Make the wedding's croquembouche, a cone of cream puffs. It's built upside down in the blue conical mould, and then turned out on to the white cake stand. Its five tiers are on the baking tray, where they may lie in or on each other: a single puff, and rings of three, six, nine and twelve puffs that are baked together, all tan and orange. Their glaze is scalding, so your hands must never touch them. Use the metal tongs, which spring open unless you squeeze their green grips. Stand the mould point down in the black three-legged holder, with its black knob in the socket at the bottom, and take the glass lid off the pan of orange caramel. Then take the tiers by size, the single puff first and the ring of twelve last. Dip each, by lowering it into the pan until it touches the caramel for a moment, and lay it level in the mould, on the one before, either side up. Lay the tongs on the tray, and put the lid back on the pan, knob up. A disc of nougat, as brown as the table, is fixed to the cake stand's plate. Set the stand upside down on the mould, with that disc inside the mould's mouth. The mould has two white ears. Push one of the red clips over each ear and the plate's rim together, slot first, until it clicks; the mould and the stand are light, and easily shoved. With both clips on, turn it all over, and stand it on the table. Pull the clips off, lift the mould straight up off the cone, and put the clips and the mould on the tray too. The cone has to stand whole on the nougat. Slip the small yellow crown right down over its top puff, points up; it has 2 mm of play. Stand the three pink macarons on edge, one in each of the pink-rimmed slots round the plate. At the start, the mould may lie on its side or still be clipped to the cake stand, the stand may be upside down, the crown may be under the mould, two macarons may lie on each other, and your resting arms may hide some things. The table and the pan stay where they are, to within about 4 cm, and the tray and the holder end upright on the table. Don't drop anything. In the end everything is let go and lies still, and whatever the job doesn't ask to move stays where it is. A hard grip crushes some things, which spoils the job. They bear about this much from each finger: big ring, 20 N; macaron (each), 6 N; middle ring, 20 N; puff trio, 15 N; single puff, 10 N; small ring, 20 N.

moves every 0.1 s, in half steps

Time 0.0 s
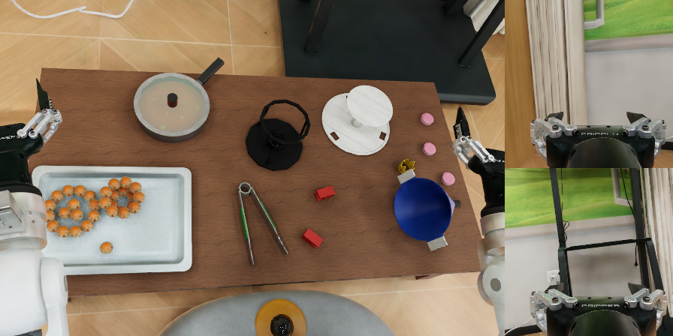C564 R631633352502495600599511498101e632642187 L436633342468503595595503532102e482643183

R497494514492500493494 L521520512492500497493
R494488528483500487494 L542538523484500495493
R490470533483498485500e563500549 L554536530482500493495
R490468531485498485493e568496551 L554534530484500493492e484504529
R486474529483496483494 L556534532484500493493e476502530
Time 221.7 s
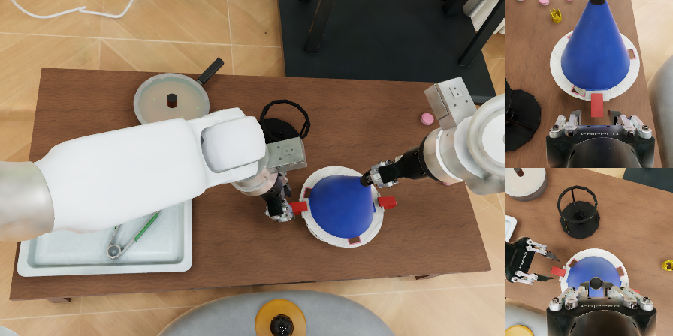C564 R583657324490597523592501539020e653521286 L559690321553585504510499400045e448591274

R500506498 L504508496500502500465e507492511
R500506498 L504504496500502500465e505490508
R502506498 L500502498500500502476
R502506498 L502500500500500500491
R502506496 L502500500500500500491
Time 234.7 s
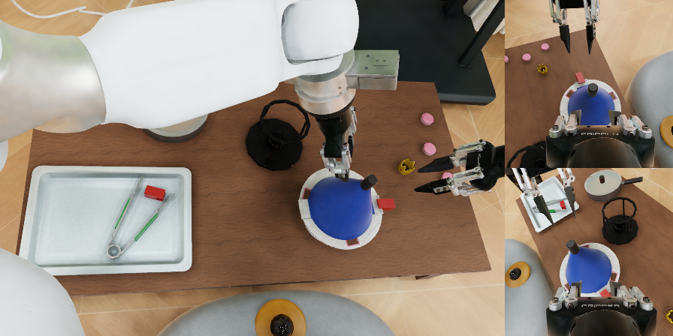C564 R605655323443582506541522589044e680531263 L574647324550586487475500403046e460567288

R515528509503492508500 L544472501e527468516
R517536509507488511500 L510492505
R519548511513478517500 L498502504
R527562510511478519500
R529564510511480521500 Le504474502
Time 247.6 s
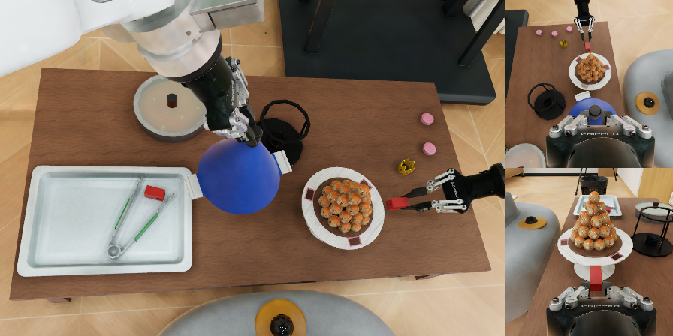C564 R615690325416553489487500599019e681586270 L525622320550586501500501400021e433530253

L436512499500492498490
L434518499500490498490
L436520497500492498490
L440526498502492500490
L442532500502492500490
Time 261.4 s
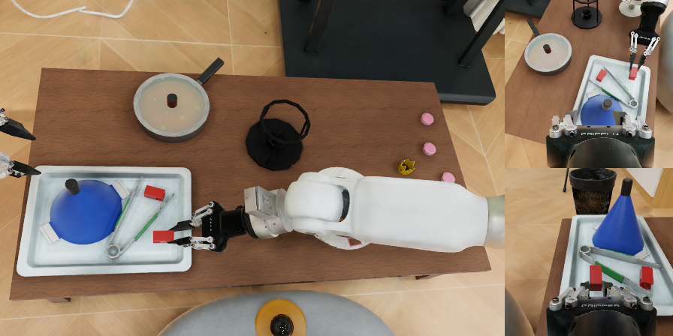C564 R497700305421562495493500600019e635614290 L447657324547587516532501405060e418555229

R496498496
R496498496
R496498496
R496498498
R496498498
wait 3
R500512500500500498490
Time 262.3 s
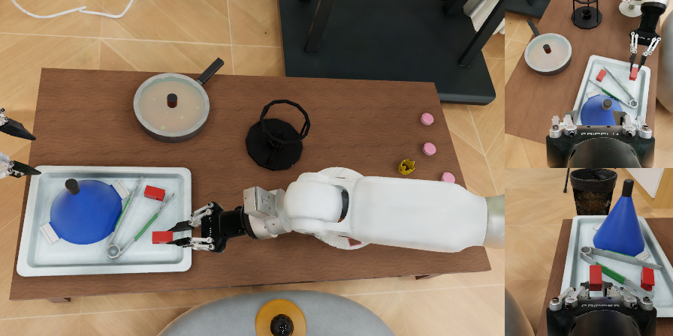C564 R496700304421562495493500600019e635614290 L447657324547587516532501405060e418555229

R500520498
R500524498500500496490
R502516500
R500512502
R502516502
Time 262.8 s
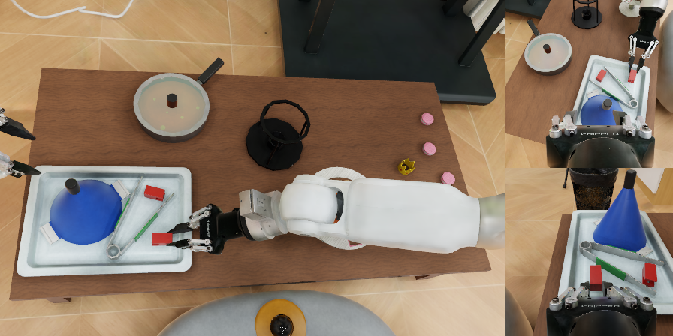C564 R496704304422563495493499600019e633615290 L447657324547587516532501405060e418555229

R502518498500500498490
R502518498
R500516500500500496490
R502510500
hold
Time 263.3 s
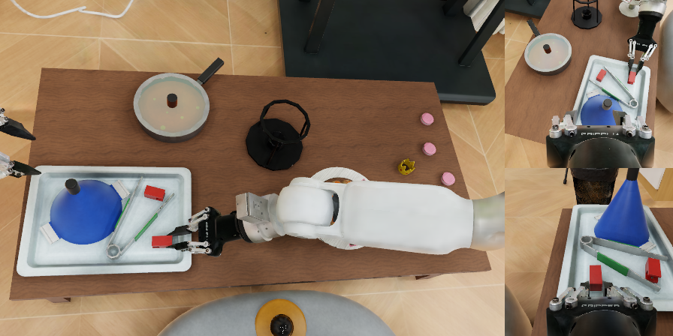C564 R496707304424564495492499600019e632616290 L447657324547587516532501405060e418555229

R502502502500500500515
R502502502500500500515
R502502502500502500512
hold
hold
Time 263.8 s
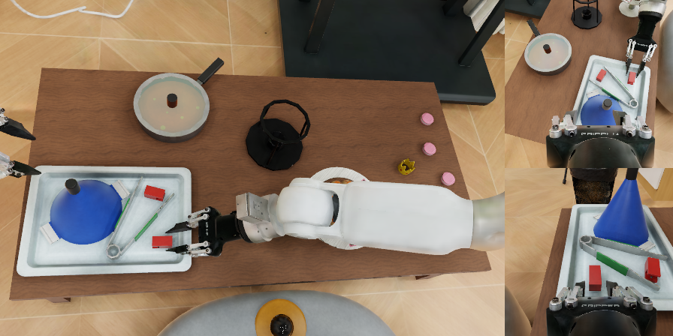C564 R496707304424564495493499600033e633615290 L447657324547587516532501405060e418555229

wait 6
R520470501
R538442503
R541414511
R537400513500502498500
R533390512500504498500
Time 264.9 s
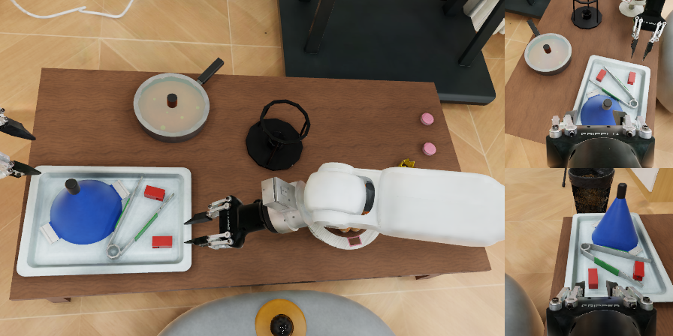C564 R506691305425566496495501600033e644607291 L447657324547587516532501405060e418555229

R531386514e556458496
R533386514502504500500e553458494
R533384516502506498500
R535390515502504498505
R537396519502504498505
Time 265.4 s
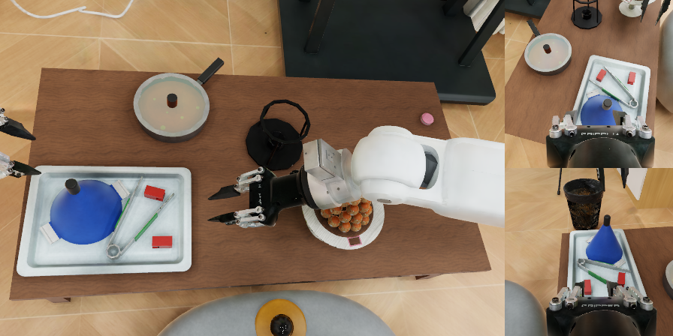C564 R515664309426568499499501600036e657595290 L447657324547587516532501405060e418555229

R550416524
R558426526502504498500e551430488
R568452529502506498500e551432484
R566468527502504496500
R559484522
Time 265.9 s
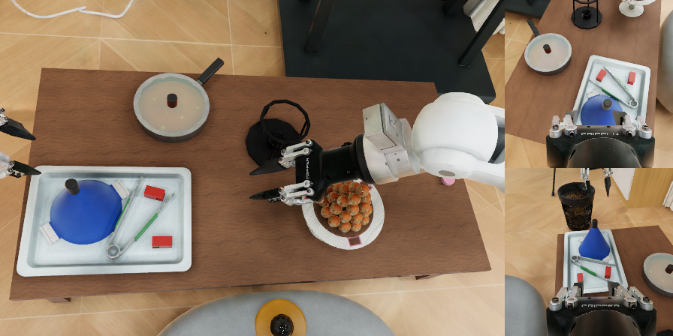C564 R530650315428569501503501600038e669582285 L447657324547587516532501405060e418555229

R556488524
R564494527502504498500
R574500531500506496500e539462467
R543500517e521466483
R545502521500502498505
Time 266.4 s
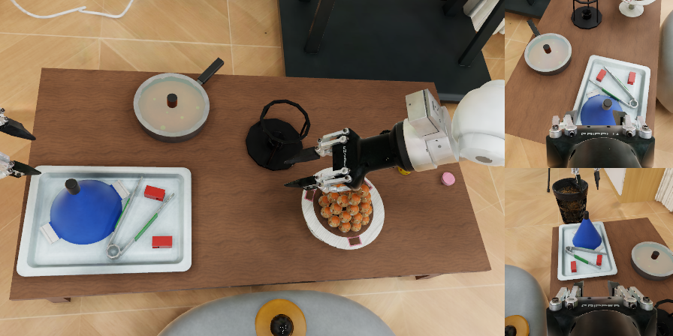C564 R543649319428570502505501600038e677575279 L447657324547587516532501405060e418555229

R559500522500502498505
R576502534502506496500
R547502521
R547502521500504498500
R559502522
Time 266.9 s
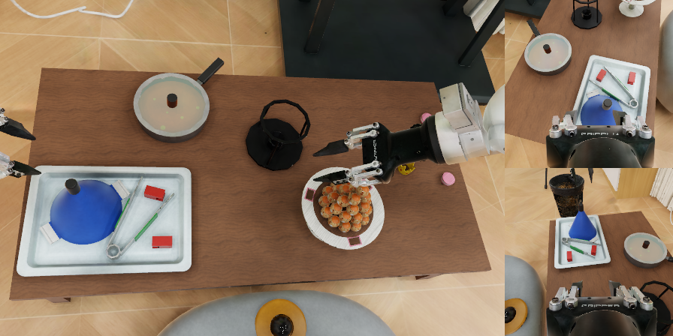C564 R557649324430571504506501600042e682572272 L447657324547587516532501405060e418555229

R574502533500506498500
R548502524
R547502521
R559502522500502498500
R576502534500506496500
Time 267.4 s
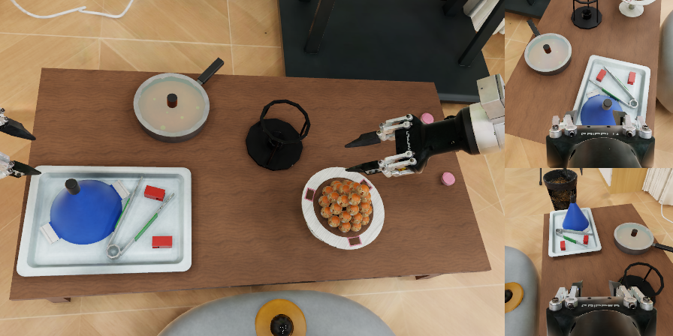C564 R571649329431572506509501600042e686570266 L447657324547587516532501405060e418555229

R548500524
R546502523500504498513
R559502522500502498513
R576502532500506496509
R549502522
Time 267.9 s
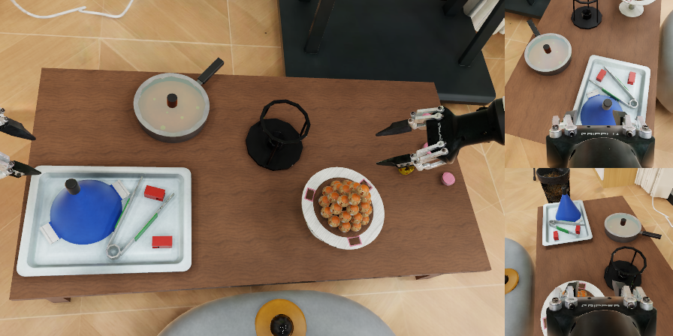C564 R585649335432573508512501599054e689569261 L447657324547587516532501405060e418555229

R547500521
R559500522500502498500
R576502534500506496500
R549502522
R549502522
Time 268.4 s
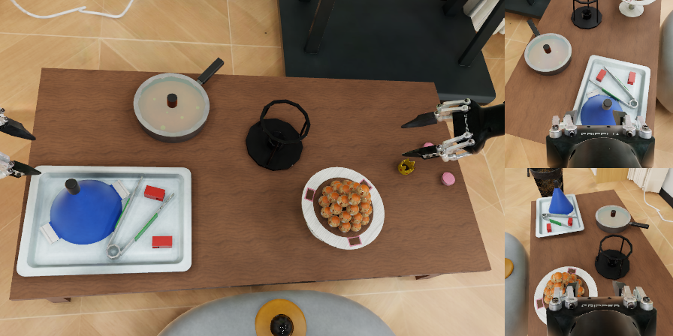C564 R598649340433574508514501599055e691568258 L447657324547587516532501405060e418555229

R561502522500502498500
R576504532500506496500
R549502520e503510490
R547510519500504498500e502512494
R557516522
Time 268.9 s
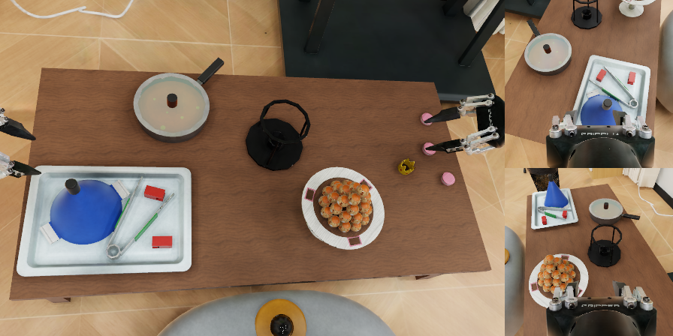C564 R611650344434575510516501599055e691569256 L447657324547587516532501405060e418555229

R564520525500506498500
R558530524500506496500
R557544520
R547542515498504498500
R539550513498506496500
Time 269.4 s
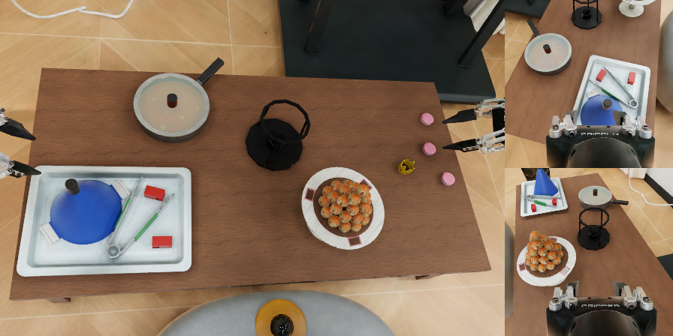C564 R625658350436576513520500598055e690571258 L447657324547587516532501405060e418555229

R533560512
R531562510
R529566508498504498500
R525570510498504496500
R524576506498504496500
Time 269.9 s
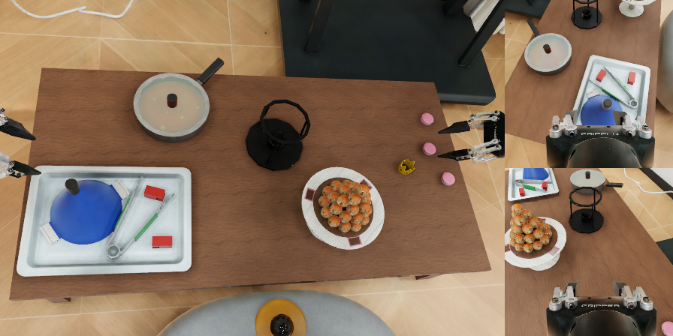C564 R632673353438577515523500597055e688575262 L447657324547587516532501405060e418555229

R514548503e491528509
R516550501e489530509
R517558509498502500500
R522568508498504498500
R516548505
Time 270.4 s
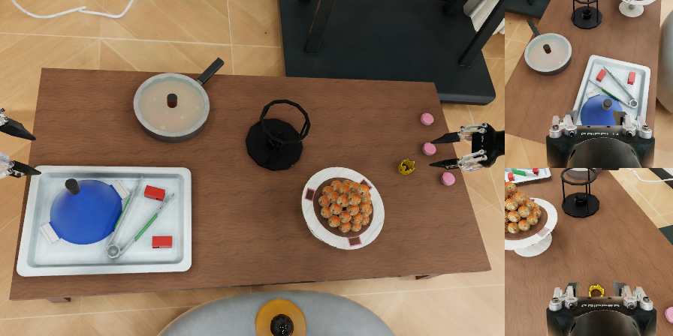C564 R636687354439578516525500597055e685582266 L447657324547587516532501405060e418555229

R514540503
R512538505498502498500
R512538503
R508530503
R508526501
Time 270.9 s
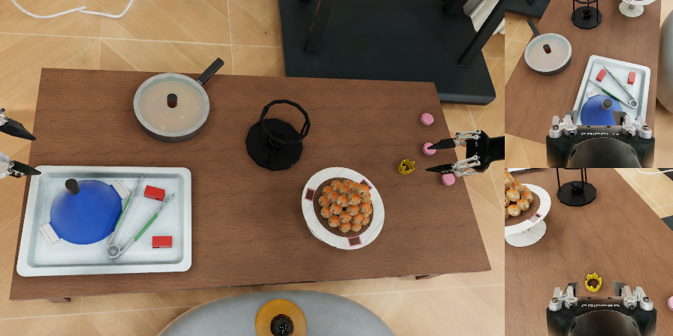C564 R639694355440579516526500597055e682585268 L447657324547587516532501405060e418555229

R506520500
R504518500
R502516502500502498500
R502518500
R502518498
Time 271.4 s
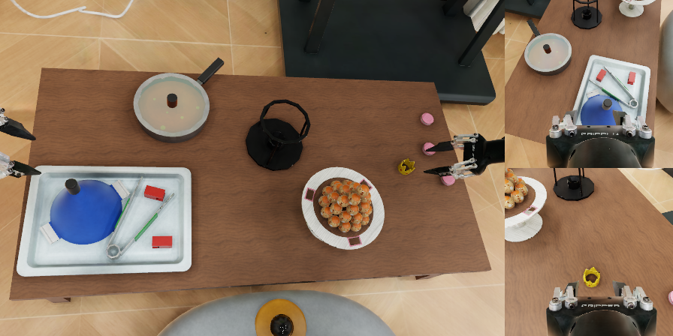C564 R640698356441579517527500596055e681587269 L447657324547587516532501405060e418555229

R502512498
R500506500
hold
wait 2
R488510497500512500500
R480518495500526500500
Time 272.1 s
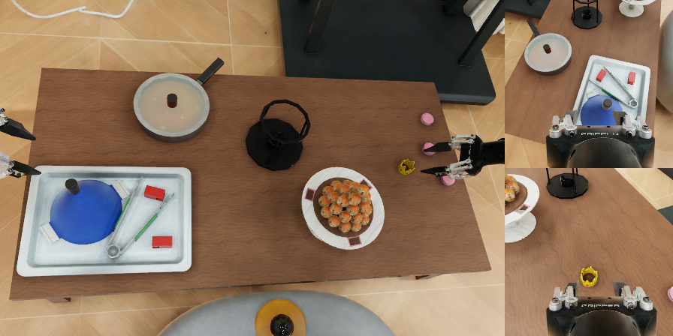C564 R639701357443579521534499594055e681588269 L447657324547587516532501405060e418555229

R475522484498526502500
R475520488498518502500
R480514493500512500500
R486512499
R490512501
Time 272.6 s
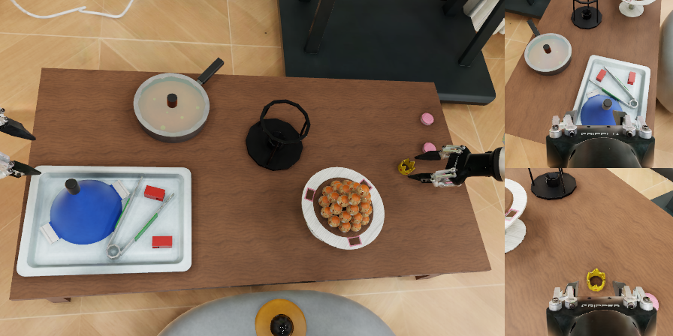C564 R635705355446579528546500589055e684588265 L447657324547587516532501405060e418555229

R490512505
R489510507
R492510505
R492512505
R494508504
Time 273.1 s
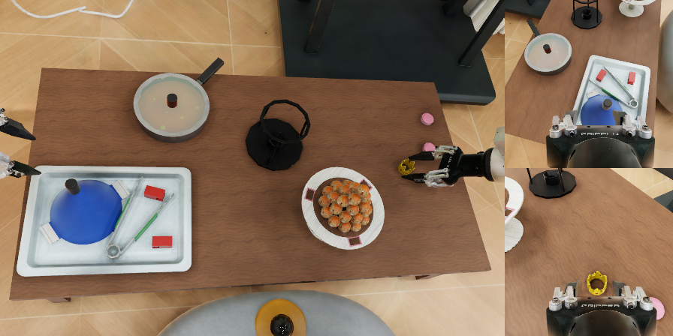C564 R633708356446579528546500589055e682590266 L447657324547587516532501405060e418555229

R498502504500502500472
R500500504500502500472
R500500500500500500481
R500500500500500500494
R500500500500500500495
R500500500500500500495
R500500500500500500505
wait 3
R498466498
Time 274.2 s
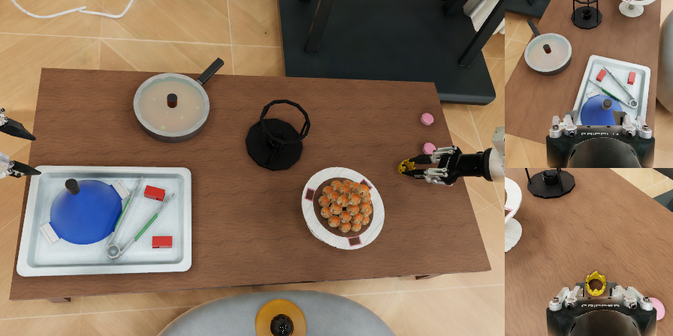C564 R633708356446579528547500589032e683589266 L447657324547587516532501405060e418555229

R494432496
R477414482502496502500
R459416463502492502500
R442422446502492500500
R434424441502492500500
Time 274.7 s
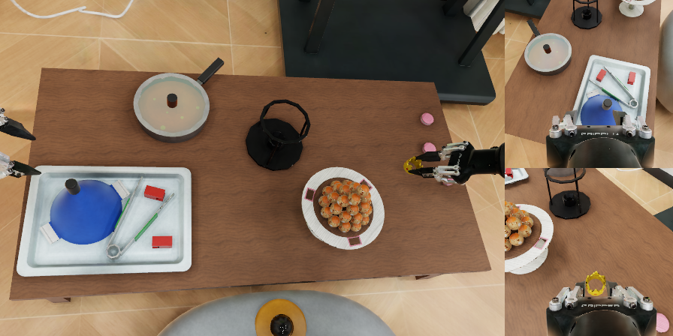C564 R625689347445580526543500590032e690579257 L447657324547587516532501405060e418555229

R431424435500490502500
R432424437502490502500
R434424437502490500500
R433424435500490500500
R430422437502490502500
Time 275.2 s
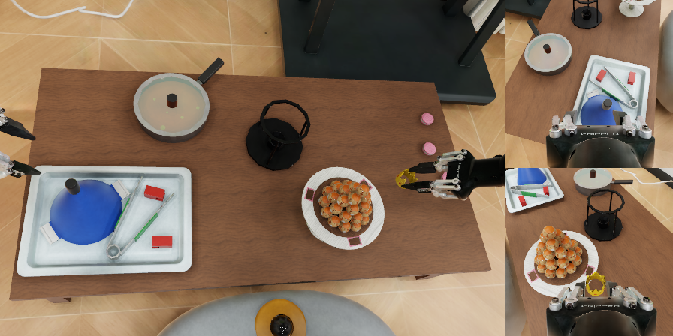C564 R608672331443580521536501593032e694572247 L447657324547587516532501405060e418555229

R432424439502490502500
R434426437502492500500
R432424437502492500500
R459452461502494502500
R485482489
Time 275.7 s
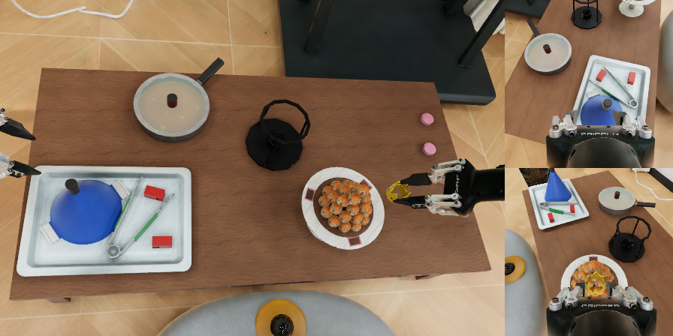C564 R595657318442579518530500595032e696569241 L447657324547587516532501405060e418555229

hold
hold
hold
R480500505500500498500
R461502509
R459498507500498498500
